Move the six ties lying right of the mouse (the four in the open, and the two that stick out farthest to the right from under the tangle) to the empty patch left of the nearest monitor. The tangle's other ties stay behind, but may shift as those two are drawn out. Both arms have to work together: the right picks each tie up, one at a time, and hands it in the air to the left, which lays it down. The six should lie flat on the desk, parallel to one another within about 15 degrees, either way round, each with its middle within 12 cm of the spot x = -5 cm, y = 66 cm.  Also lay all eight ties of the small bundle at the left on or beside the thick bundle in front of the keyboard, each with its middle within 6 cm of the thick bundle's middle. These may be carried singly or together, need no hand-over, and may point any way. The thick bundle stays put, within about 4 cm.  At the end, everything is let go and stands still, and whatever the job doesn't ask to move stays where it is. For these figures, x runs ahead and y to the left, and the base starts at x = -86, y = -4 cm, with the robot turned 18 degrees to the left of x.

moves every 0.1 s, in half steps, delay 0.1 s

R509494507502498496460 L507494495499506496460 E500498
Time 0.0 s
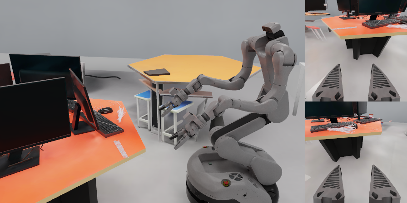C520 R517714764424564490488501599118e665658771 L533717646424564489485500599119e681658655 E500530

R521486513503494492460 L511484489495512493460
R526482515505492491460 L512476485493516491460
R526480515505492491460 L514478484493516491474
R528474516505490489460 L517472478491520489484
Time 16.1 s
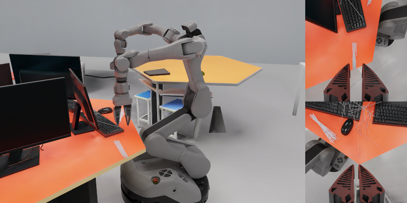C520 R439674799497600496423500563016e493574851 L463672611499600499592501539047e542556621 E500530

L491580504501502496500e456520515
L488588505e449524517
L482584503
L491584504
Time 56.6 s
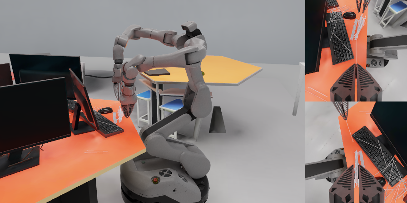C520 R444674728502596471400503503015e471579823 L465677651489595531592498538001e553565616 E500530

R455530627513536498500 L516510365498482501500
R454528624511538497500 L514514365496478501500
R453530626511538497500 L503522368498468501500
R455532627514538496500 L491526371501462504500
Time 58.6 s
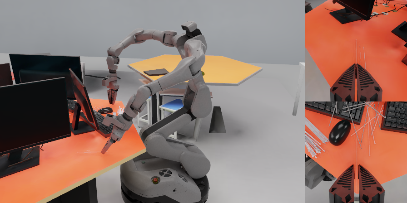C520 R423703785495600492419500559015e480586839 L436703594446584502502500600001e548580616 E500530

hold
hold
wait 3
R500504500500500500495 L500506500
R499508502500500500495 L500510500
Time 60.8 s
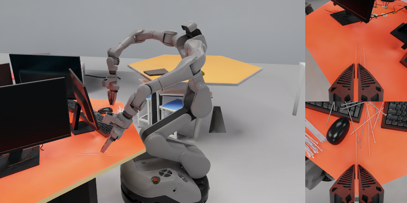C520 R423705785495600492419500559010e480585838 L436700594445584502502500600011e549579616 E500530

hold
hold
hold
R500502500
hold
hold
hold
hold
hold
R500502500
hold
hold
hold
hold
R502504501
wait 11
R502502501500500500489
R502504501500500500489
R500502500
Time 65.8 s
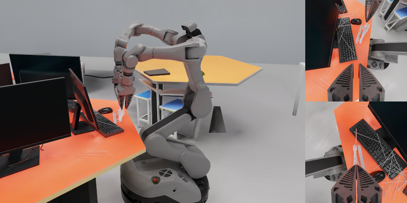C520 R448678724503596472400501495000e470572820 L460661663487594532592500539020e550559618 E500530

R534498389494474500500 L502506601508528502500
R530494396493476502500 L502518586506522500500
R523494419496482501500 L501530554504512499500
R518494437496486501500 L499534531
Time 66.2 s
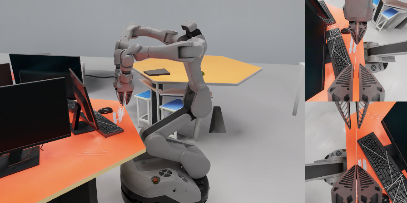C520 R454678704507595469402501480000e466574807 L459664679491592537597500524020e544559620 E500530

R509496463498492501500e495514476 L502522515
R504496485e498514491 L505510510
R501502502 L505504506
L505504506
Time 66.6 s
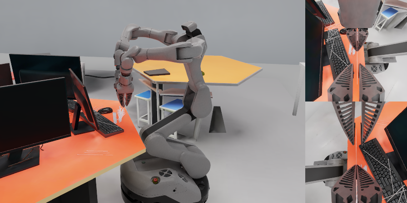C520 R455677700508594468403500476000e465575803 L459666680491592537597500524020e543560620 E500530

R496496499 L503504503
R498496499 L501504502
L500502500
hold
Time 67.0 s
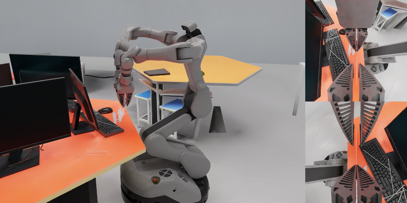C520 R455677700508594468403500476000e465575803 L459666681491592538597500524020e542560620 E500530

hold
L500518506
L499534512
L499540516
L499538516
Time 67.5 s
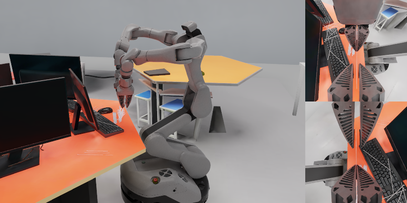C520 R455677700508594468403500476000e465575803 L459672682491592538597500524020e541561620 E500530

L501524511500500500479
L501510504500500500479
hold
hold
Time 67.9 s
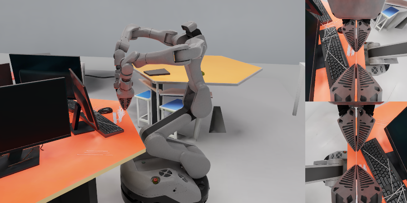C520 R455677700508594468403500476000e465575803 L459675684491592538597499524001e539563621 E500530

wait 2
R500500500500500500517
R500498500500500500517
R498480508500500500513 L504500478498498499500
R493460517 L508500457498496499500
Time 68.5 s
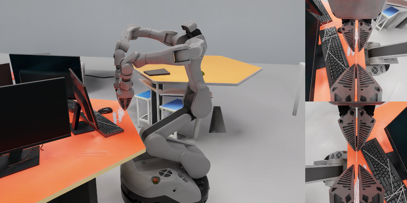C520 R455677700508594468403500476014e465575804 L459675683491592538597499525001e540563620 E500530

R466466546500508500500 L513500418498492499500
R441482575500518500500 L516498394496488499500
R422504596499524502500 L517498376496484499500
R418514603499524502500e522524581 L519498370496484499500
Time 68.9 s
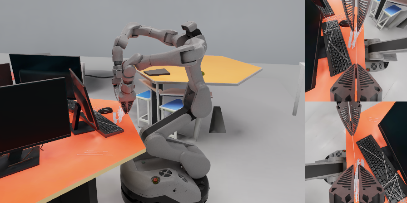C520 R446673713506594467401501486015e468574814 L463675665490593535595498531001e549564617 E500530

R418516603499524502500e525528574 L520498366494484500500
R425524603501526498500 L520498366494484500500
R426526606501526498500 L522500367496484499500
R422524605500526500500 L522500367496484499500
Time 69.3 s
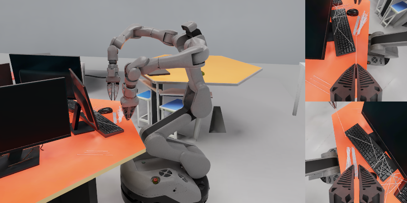C520 R430676734499594467400500503015e473577828 L468676639488594531591499541001e558565615 E500530

R423522603500524500500 L518504366496480499500
R423522603500524500500 L513506367498476501500
R423524603500526500500e522530531 L499518373499468504500
R423524603500526500500e518532524 L487524380500460506500
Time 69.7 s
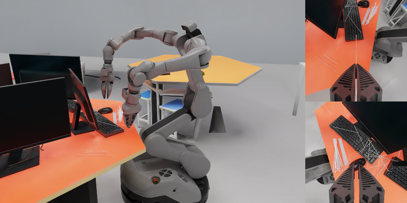C520 R414679754492594467402499520015e477581836 L469677613482595527583500556001e562567614 E500530

R428532606501526498500 L468528408504454509500
R425530601501524498500 L458530428505452510500
R429540581500520500500 L454534449507452510500
R434554564500518500500 L451536461507454510500
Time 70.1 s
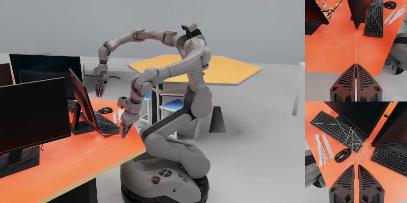C520 R400684771488594469406500535015e479585837 L462682599467592523563503577001e560569614 E500530

R455566518501510498500 L450536471507454510500
R473572478 L446536476507454510500
R489560466 L447538481507454510500
R497548480 L447540481507454510500
